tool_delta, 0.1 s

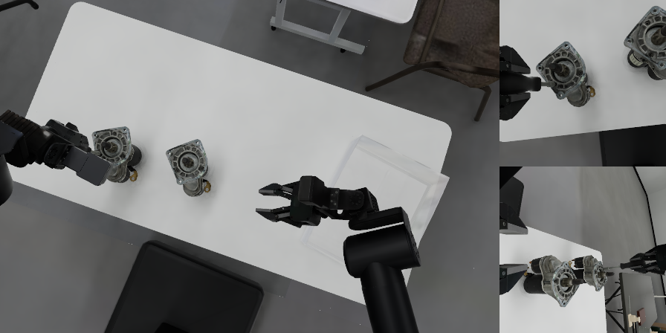R 29 870 12, -86 50 5, 16 17 97, 35. L -376 856 127, -3 100 7, -48 5 -88, 23. Camera 1156, 0 99 10, 100 0 0

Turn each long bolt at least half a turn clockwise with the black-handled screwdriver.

R500500500500500500501 L499502501502501519477
